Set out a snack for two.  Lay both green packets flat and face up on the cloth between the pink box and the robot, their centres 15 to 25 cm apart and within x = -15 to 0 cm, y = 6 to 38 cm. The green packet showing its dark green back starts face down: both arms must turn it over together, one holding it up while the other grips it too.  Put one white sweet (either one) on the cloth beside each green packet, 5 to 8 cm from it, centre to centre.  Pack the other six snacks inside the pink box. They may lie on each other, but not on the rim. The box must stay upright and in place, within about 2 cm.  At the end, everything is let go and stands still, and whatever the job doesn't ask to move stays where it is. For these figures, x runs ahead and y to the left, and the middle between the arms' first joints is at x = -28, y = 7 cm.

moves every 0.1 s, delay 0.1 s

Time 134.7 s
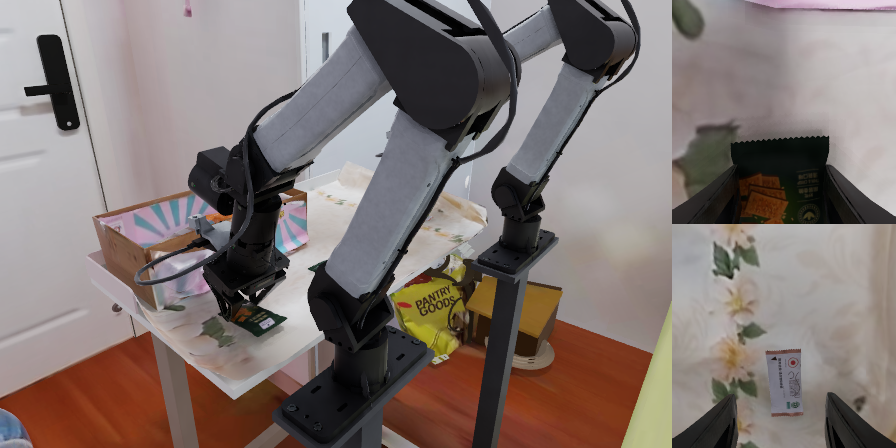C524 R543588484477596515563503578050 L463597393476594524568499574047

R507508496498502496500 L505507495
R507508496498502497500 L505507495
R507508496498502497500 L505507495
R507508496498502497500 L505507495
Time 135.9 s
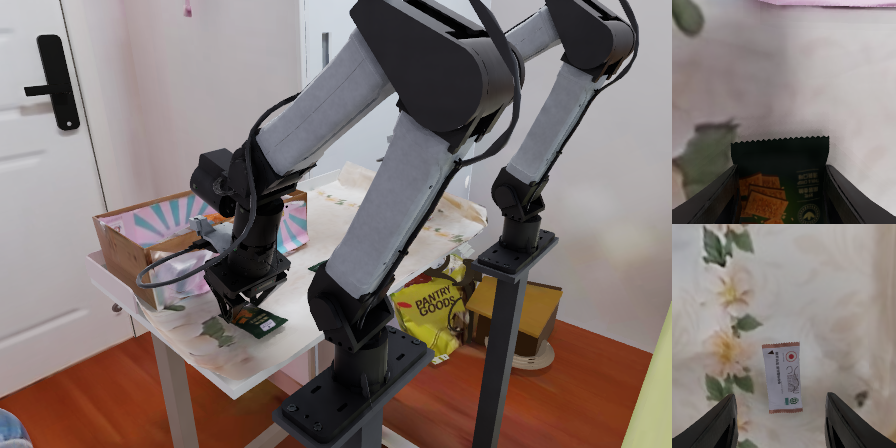C524 R544589483480597515564502577050 L464598393475594524567499574047

R501501499 L504505496
R501501499 L504504496
R501501499 L504504496
R501501499 L504504496
L504504496
L504504496
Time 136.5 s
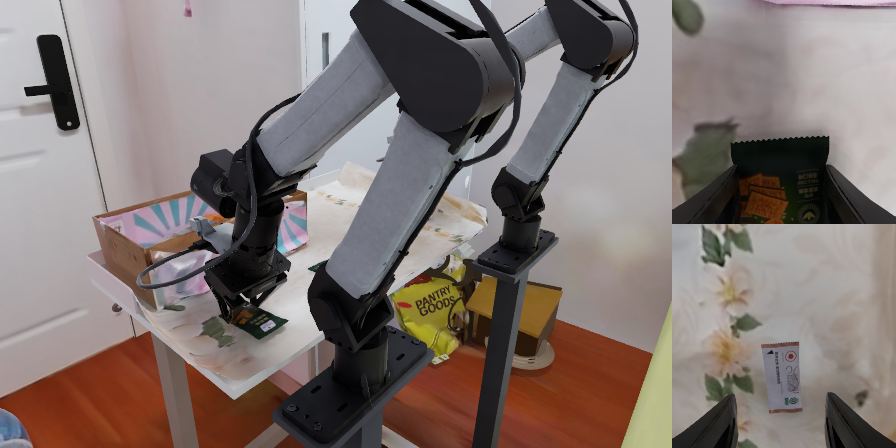C524 R544590483480597515564502577050 L464598393474594524567499574047

L504504496
L503504497
L503504497
L503503497
R501503500500499500500 L503503497
R501506499500498500500 L502503497
R502508499500497500500 L502503498
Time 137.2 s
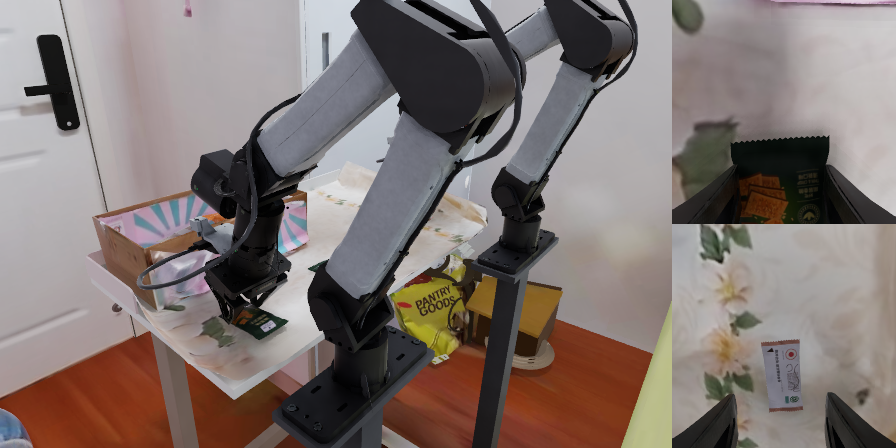C524 R544590483481597514564502577050 L464598392474594524567499574047

R503510498500496500500 L502503498
R503510499500495501500 L502503497
R503510499500495501500 L503503497
R502509499500496501500 L502503497
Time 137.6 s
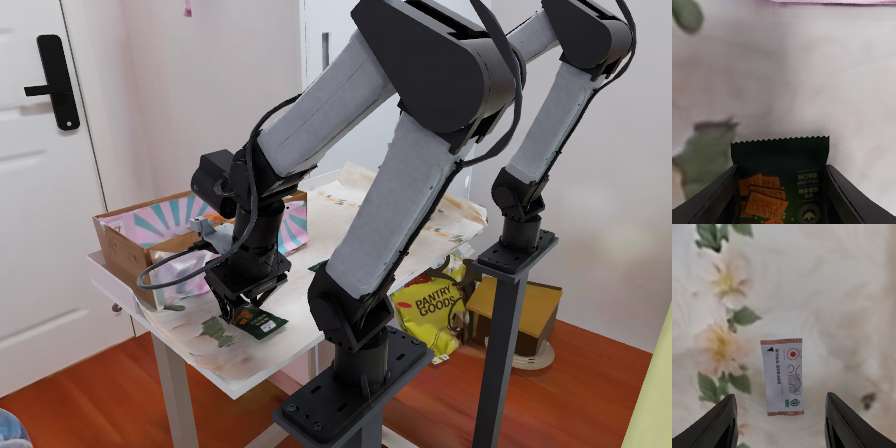C524 R545593483481597514562501578050 L464598392474594524567499574047

R501510499500497501500 L502503498
R500510499 L502503498
R501511499499498501500 L502503497
R501510499 L503503497
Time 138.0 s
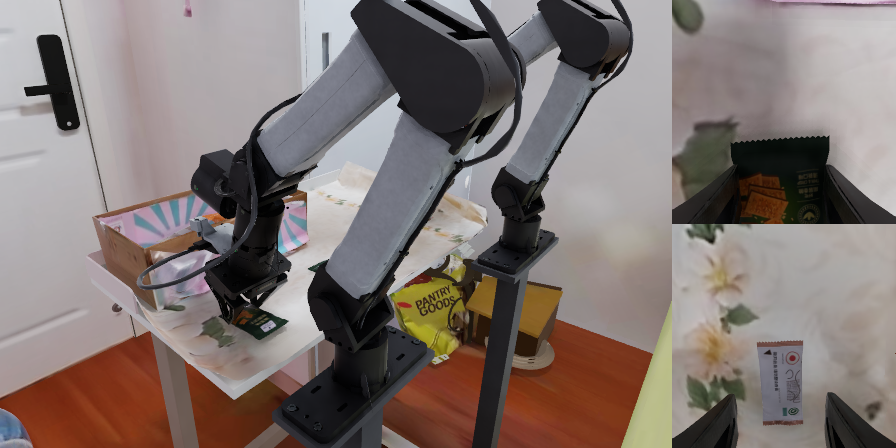C524 R545595483480597514561500580050 L464598392474594524567499574047

R501508499499497501500 L502503498
R500508500 L502503498
R499509500 L502503497
R499510500 L503503497
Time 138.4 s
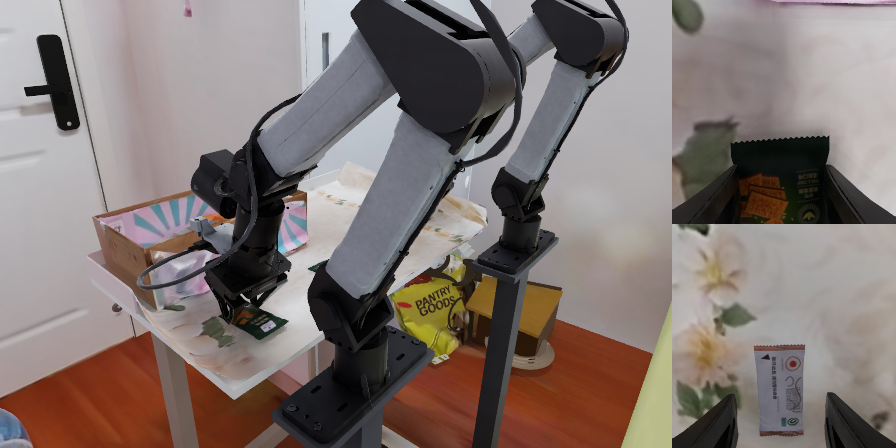C524 R545598483481597514559500580050 L464598392474594524567499574047

R499510499 L502503497
R499509499 L502503498
R501512498 L502503498
R500500500500500500500 L502503497
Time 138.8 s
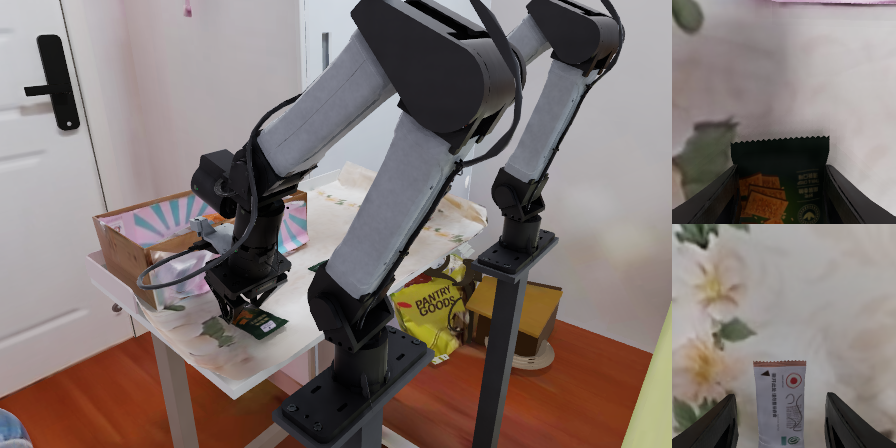C524 R544599484478596515559501581050 L464598392474594524567499574047

R500500500500500500500 L502503497
L502503497
L502503498
R501500500500500500495 L502503498
R501500500500500500495 L502503497
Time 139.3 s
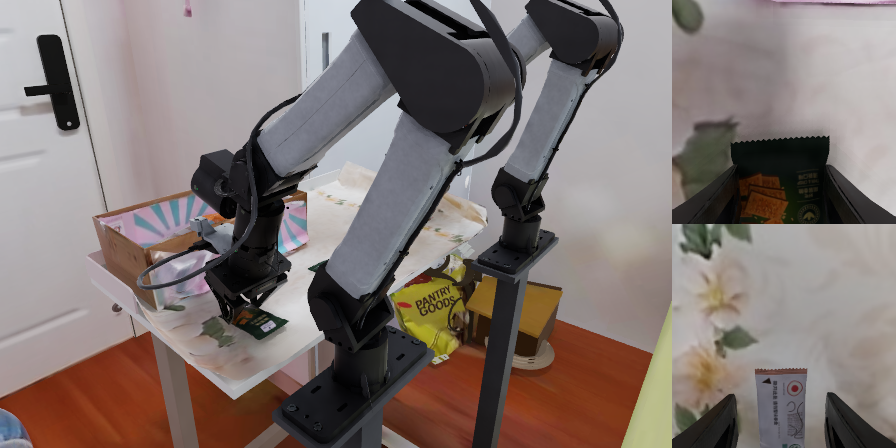C524 R543599484477596516559501581049 L464598392474594524567499574047

R501500500500500500491 L502503497
R501500500500500500491 L503503497
R501500501500500500491 L502503498
R501500501500500500491 L502503498
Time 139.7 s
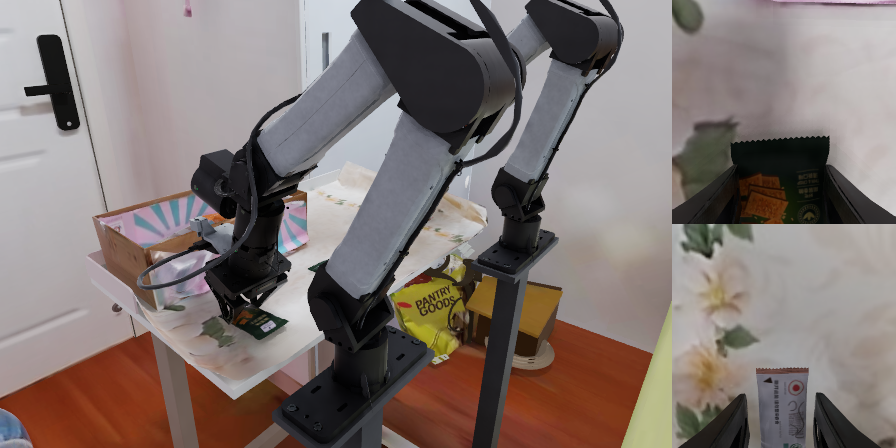C524 R543599484477596515559501581037 L464598392474594524567499574047

R501500500500500500491 L502503498
R500500500500500500491 L503503497
R500500500500500500491 L503503497
R501500501500500500491 L502503498
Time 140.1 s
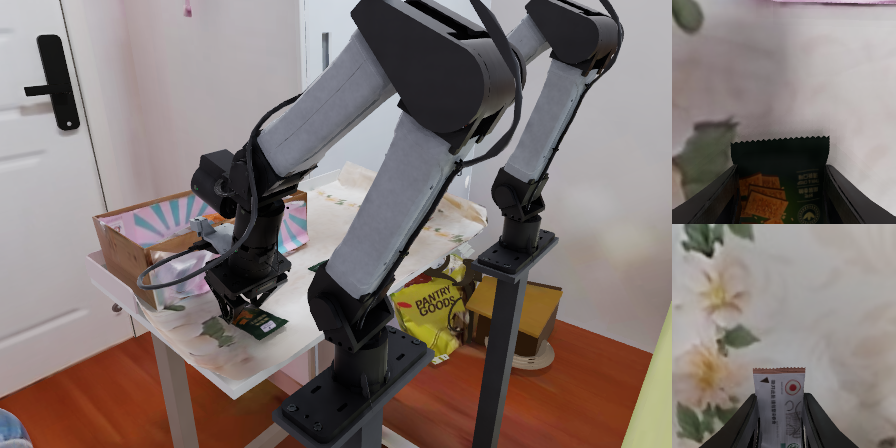C524 R543599484477596515559501581025 L464598392474594524567499574047

R501500501500500500495 L502503498
R500500500500500500495 L502503498
R502491499500500500495 L502503497499500499526
R504481498500500500506 L503503497498501499526
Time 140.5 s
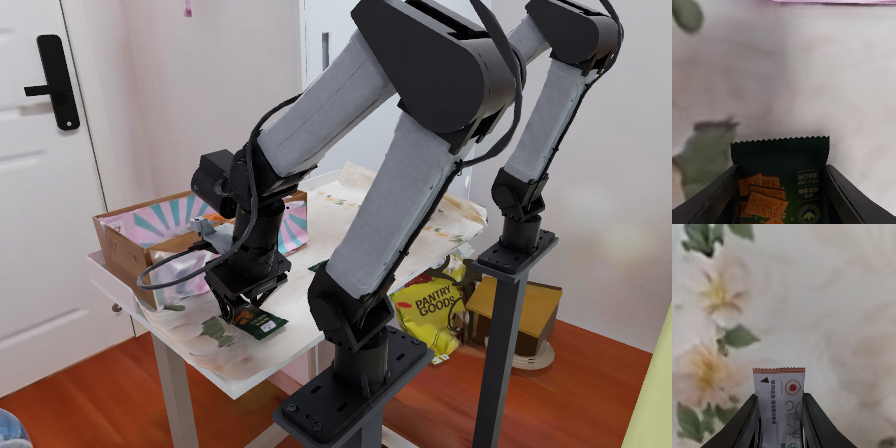C524 R543599484477596515559502581024 L464598392475594524567499574053

R500461493 L495490504500500499514
R492443493505502504500 L490480507
R474447484507503506500 L489455508502500501500
R462462472507504506500 L486431510505500505500
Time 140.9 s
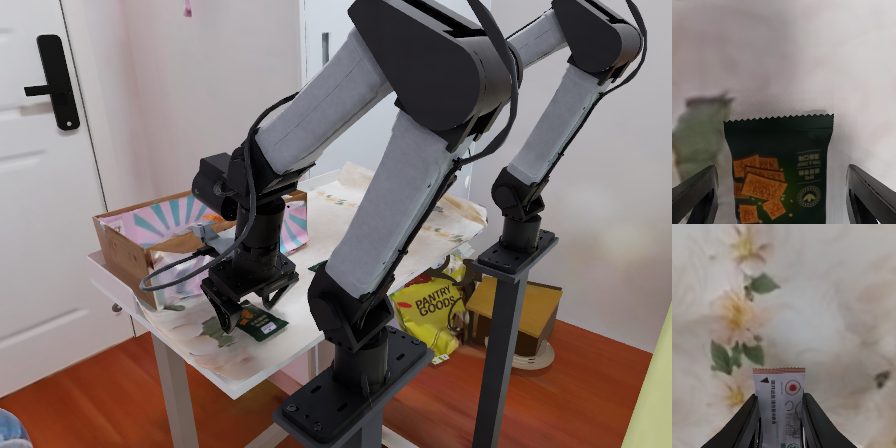C524 R546589477482598511558502582024 L467598390481597518567499574072

R458481461503507504500 L478410513509501511526
R457488458503510504500 L473402513511501513526
R453492455502513504500 L468403510510501512512
R449494452502514504500 L464405509510502511500
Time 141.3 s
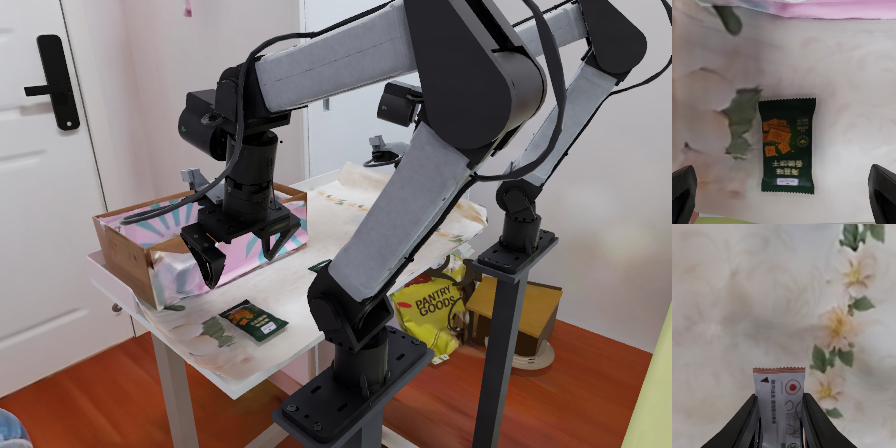C524 R533585462481597513553499585024 L465575389479596519566500575097

R445494450502515505500 L460410509509503510500
R443493448502515506500 L458414510509504509500
R442494446501514507500 L460423510508504508500
R441494445501513507500 L464430509508505508500
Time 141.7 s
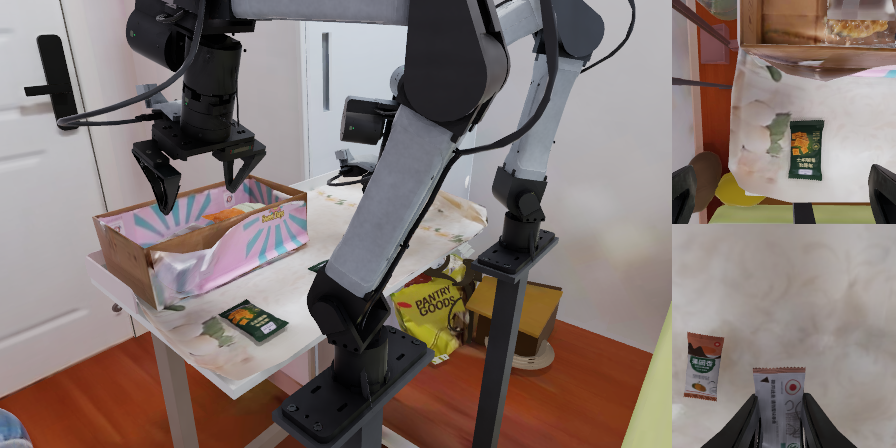C524 R517586443483597515557497582024 L453549389474594521565501576098

R442495444501512506500 L469446508508505508500
R443496443501510505500 L471458507508505508500
R444498442500509505500 L481476507507504507500
R444499442500508505500 L489488507506504506500
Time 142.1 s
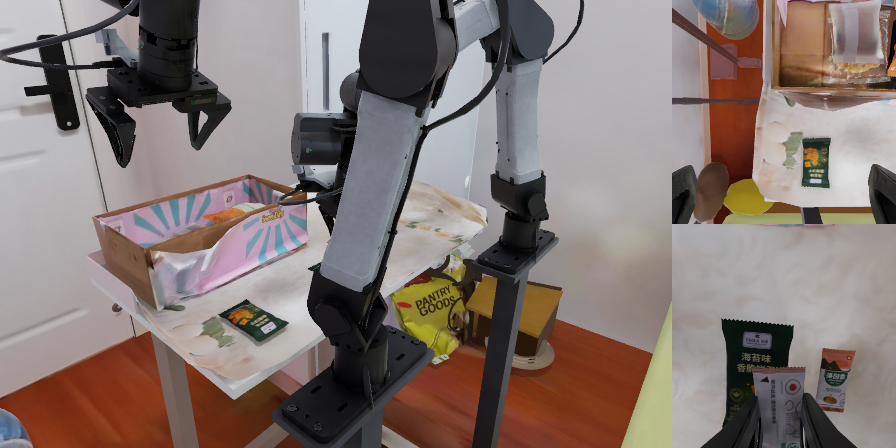C524 R498586423483597518562496579024 L444537390471593524565500576098

R449506447500508505500 L493489507506503505500
R454513452500507505500 L496490506505503504500
R467521467500506504500 L497489505505502504500
R477527479500505504500 L497489505505502504500
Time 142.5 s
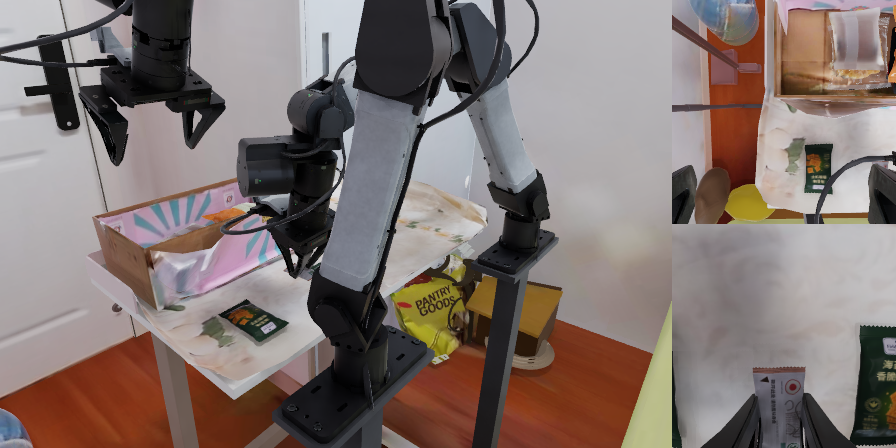C524 R483591406482597519565497576024 L443537390470592526566500575098

R486523491501504503500 L497489505505502504500
R489516495501503503500 L497489505505502504500
R490507496500502504500 L497489505505502504500
R491501496500501504500 L497489505505502504500
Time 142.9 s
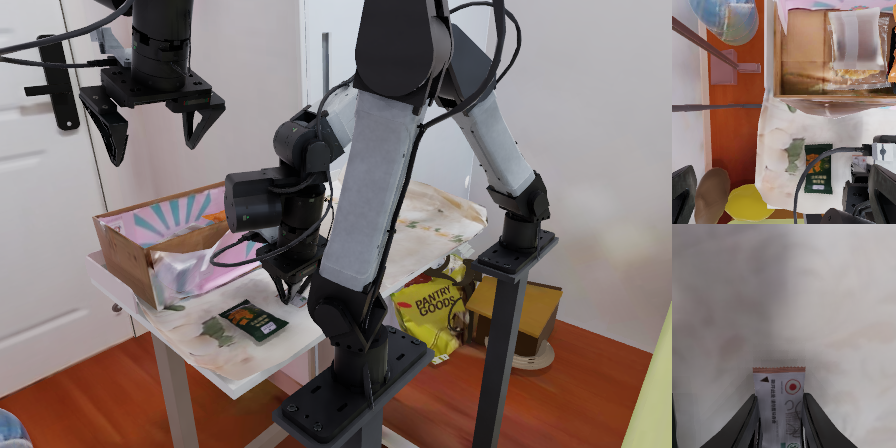C524 R480599403483597520568497573025 L443537390471592526566500575098

R494500498 L497488505505502504500
R495501498 L497488505505502504500
R495501498 L498489504504502503500
R495501498 L498489504504502504500
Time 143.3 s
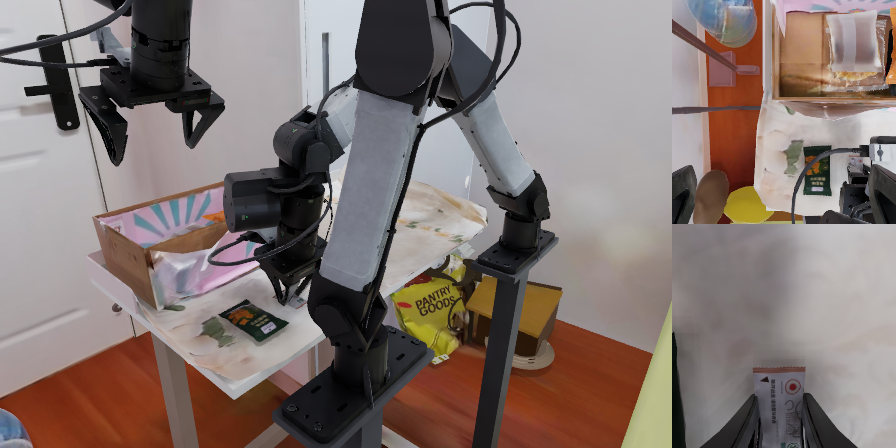C524 R479599402482597519568498573025 L442537391471592527567499575098

R495501498 L498489503503501504500
R495500498 L498489503503501504500
R495500498 L498490503503501504500
R496500499 L498489503503501504500
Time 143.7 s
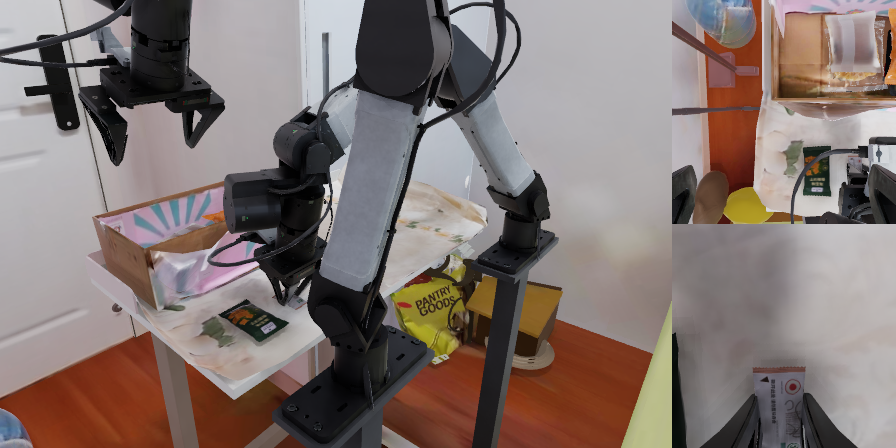C524 R479599402482596520568498573025 L442537391471592527567499574098

R496500499 L498490503503501503500
R496500499 L498490503503501503500
R496500499 L498489503503501503500
R496500499 L498490503503501503500
R497500499 L498490503503501503500
R497500498 L498490503503501503500
R497500499 L498490503503501503500
R497500499 L498490503503501503500
R497500499 L498490502503501503500
R497500499 L498490502502501504500
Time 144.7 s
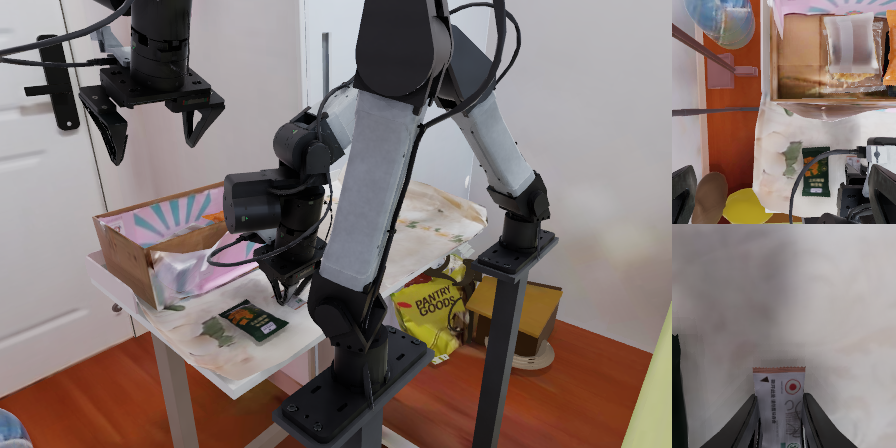C524 R479599402481596520568498573025 L442537391471591528567498574098

R497500499 L498491502502501503500
R498500499 L499491501502501503500
L499491501501500503500
L499492501501500503500
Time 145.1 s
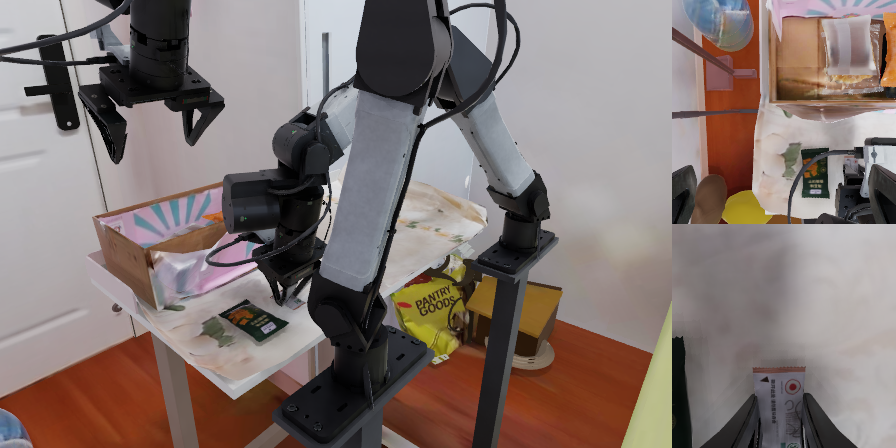C524 R478599402481596520568498573025 L442536391471591529567498574098

L499492501501500503500
R499500499500500500522 L499492501501500503500
R500500500500500500522 L499492501501500503500
R500501500500500500512 L499492501501500503500
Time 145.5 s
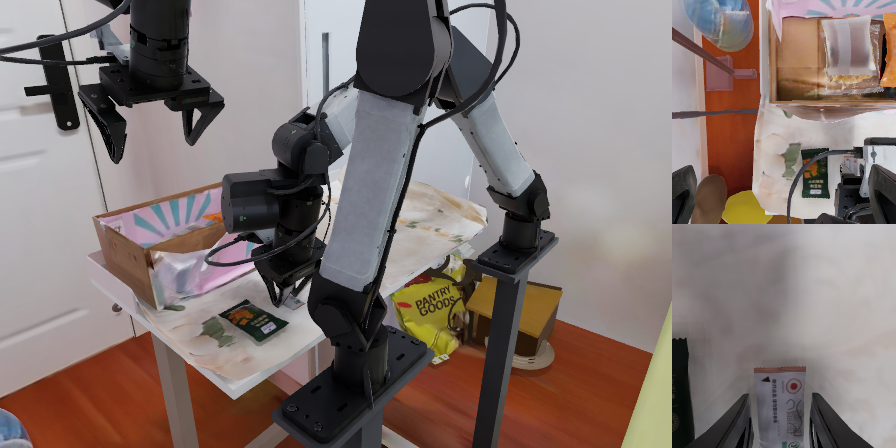C524 R478599402480596520568499573040 L442536391470591529567498574098

L499493501
L499496500
hold
R496489498
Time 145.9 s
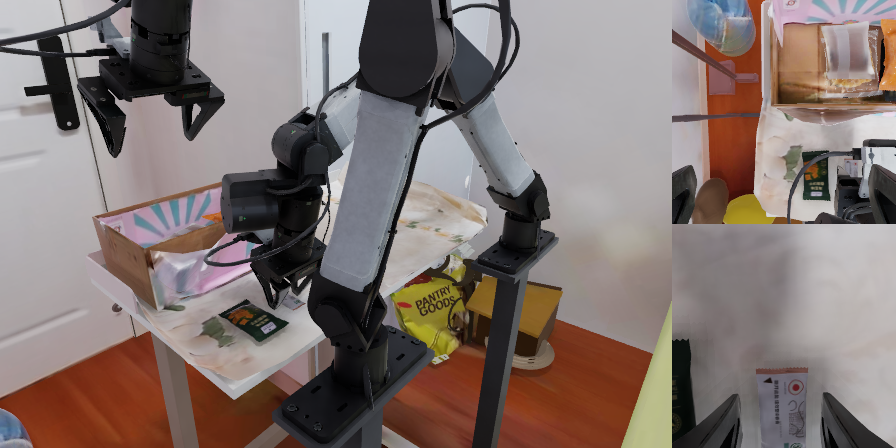C524 R478599402480596520568499573046 L442535391469590530567499574098

R490478496
R493455498
R499438502500500503500
R509427513501500505540
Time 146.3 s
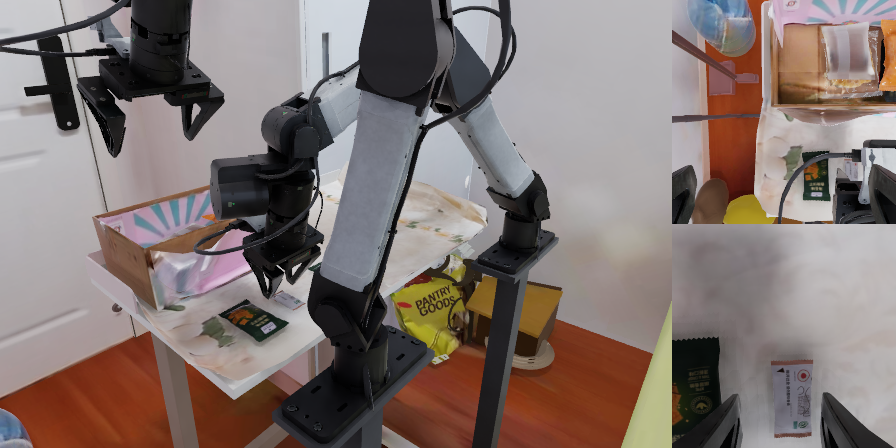C524 R476592401483596522568496573046 L442534392468590530567499574098

R513415521500500508540
R518408532500500511530
R520409541499499512513
R526421553501499509506
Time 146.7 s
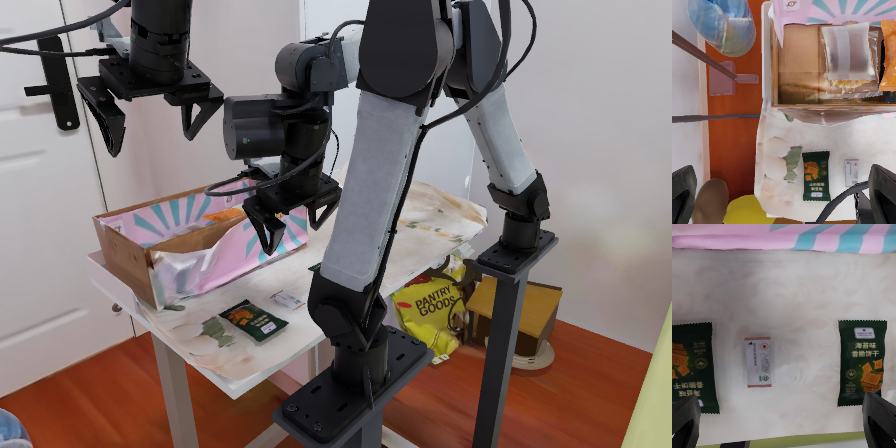C524 R482571406480595523568497573095 L442534392468590530567499574098

R532436561503499505500
R534451559504499503500
R533459555503498503500
R530474545503497502500
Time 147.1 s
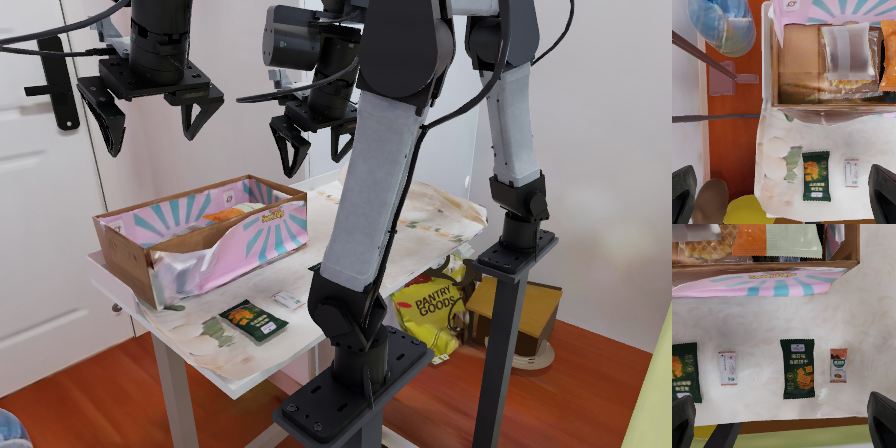C524 R490550423474593525570501571098 L442534392468590530567499574098

R526486537504497502500
R519499523503497500500
R512506513502497500500
R509505508
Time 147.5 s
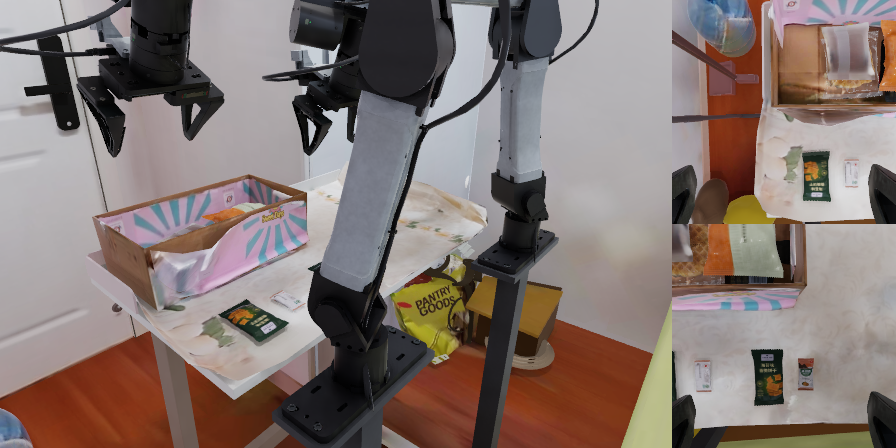C524 R496547433471592526569501572098 L442534392468590530567499574098

R509500508
R509495508
R508493507
R508493507
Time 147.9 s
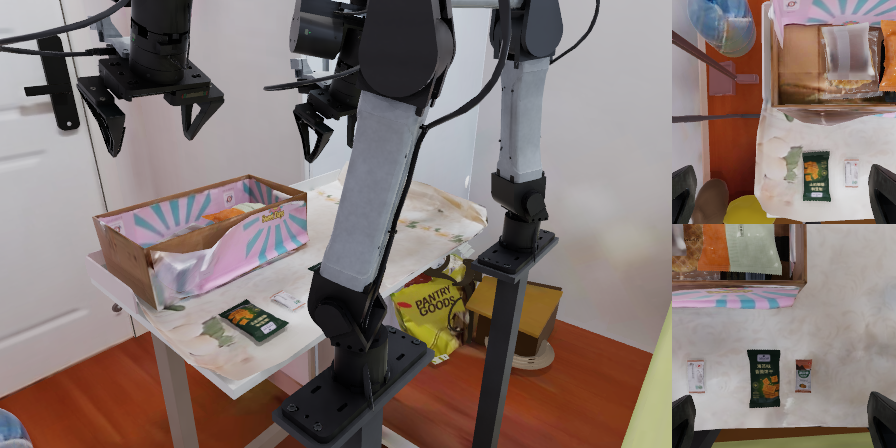C524 R496549433472592527568499573098 L442534392468590530567499574098

R508494507
R508494507
R508494507
R508494507
R508494507
R506494506
R504497504
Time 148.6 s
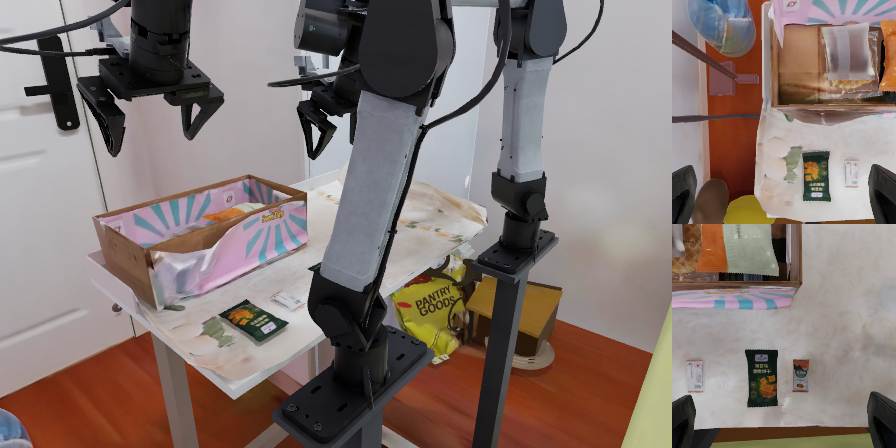C524 R498548434471592526568500573098 L442534392468590530567499574098

R502500502
R502502501
R502502501
R502502501
hold
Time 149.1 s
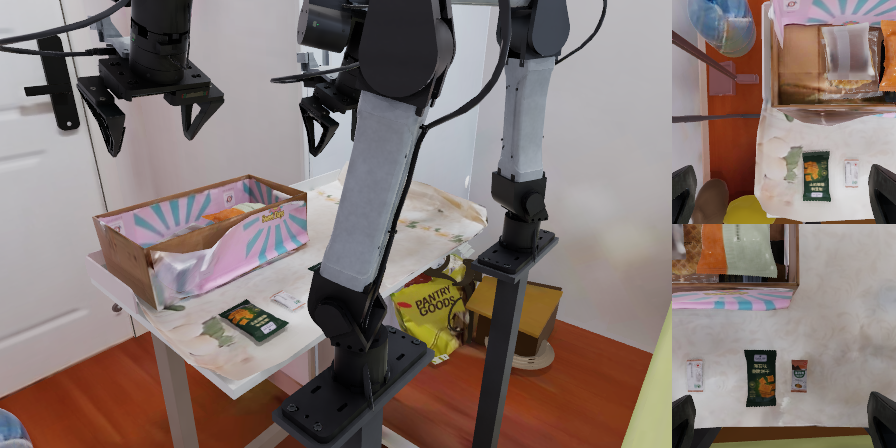C524 R498547434470592526568501573098 L442534392468590530567499574098

hold
hold
hold
hold
hold
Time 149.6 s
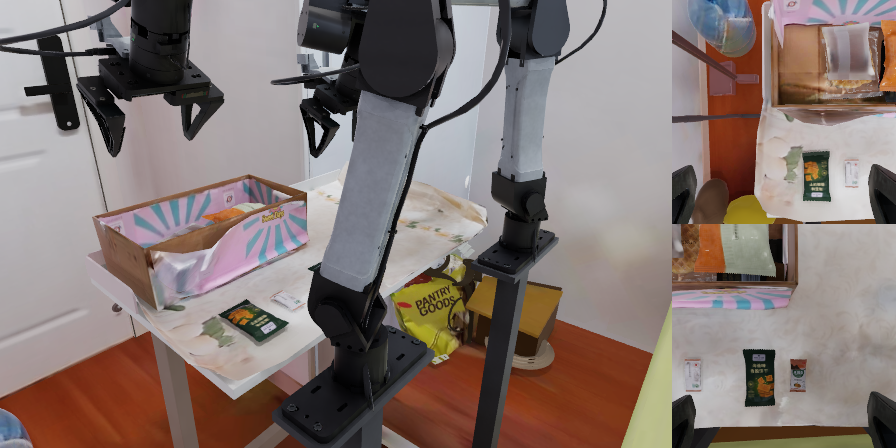C524 R498547434471592527568500573098 L442534392468590530567499574098

hold
hold
hold
hold
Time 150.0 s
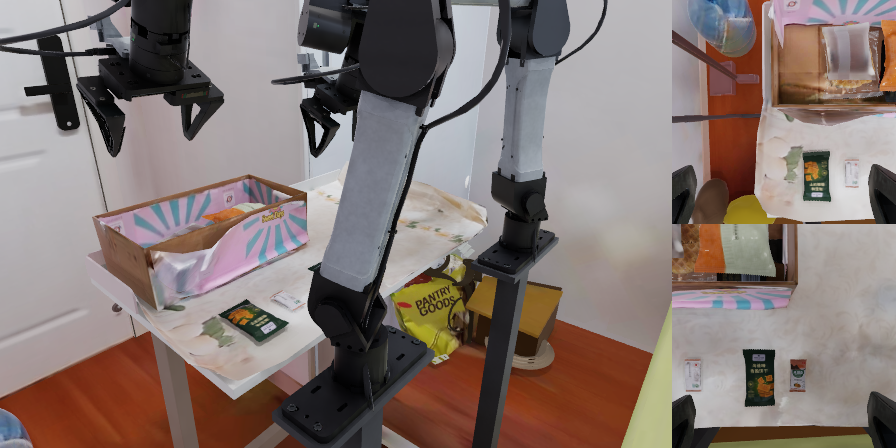C524 R498547434471592527568500573098 L442534391468590530567499574098

hold
hold
hold
hold
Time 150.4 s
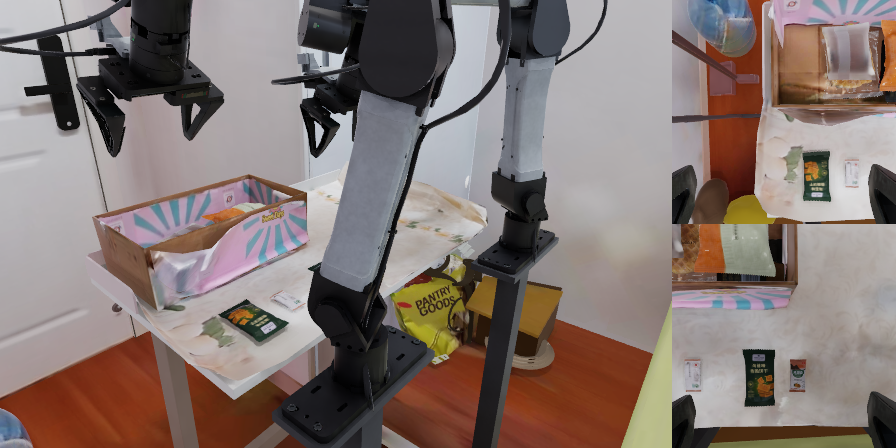C524 R498547434471592527568500573098 L442534391468590530567499574098

hold
hold
hold
hold
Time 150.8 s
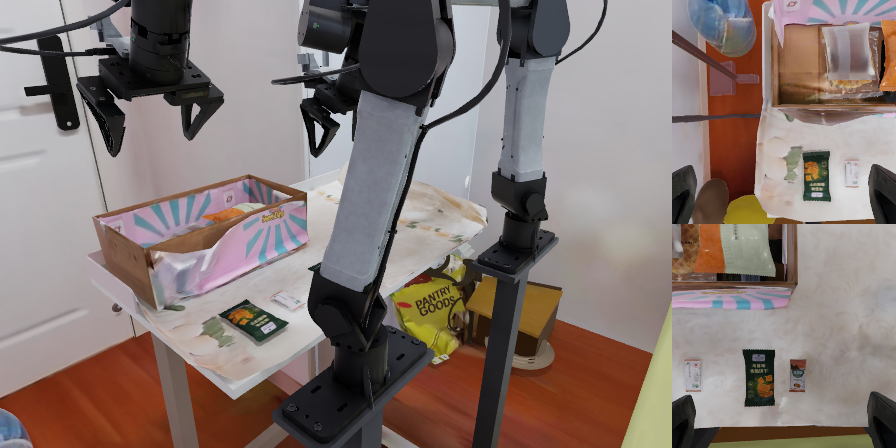C524 R498547434471592527568500573098 L442534391468590530567499574098

done
